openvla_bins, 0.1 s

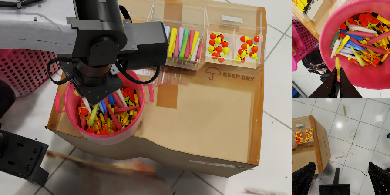R 402 -71 488, 16 -4 99, 94 30 -14, 94. L -112 -25 669, -23 21 95, 59 81 -4, 7. Camera 720, 0 -40 -92

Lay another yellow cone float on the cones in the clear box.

128 128 128 128 128 128 255 128 128 128 128 129 128 9
